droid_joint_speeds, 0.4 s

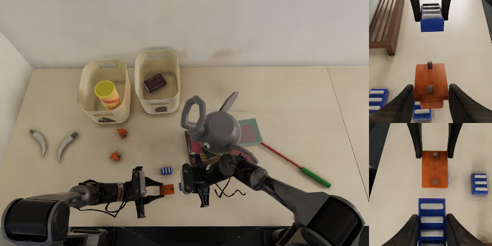R joints 45 91 -48 49 39 -91, 166 8 111, -10 56 -82, 99 15 -1, 25. L joints -5 91 -11 88 -54 -14, 155 105 84, 14 -82 -56, -99 -14 -3, 33. Camera 21 8 915, 42 1 -91, 0 -100 -1

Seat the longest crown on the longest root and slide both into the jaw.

[0.00, 0.00, 0.00, 0.00, 0.00, 0.00, 0.81, -0.13, 0.02, 0.00, -0.14, 0.02, 0.00, 0.72]
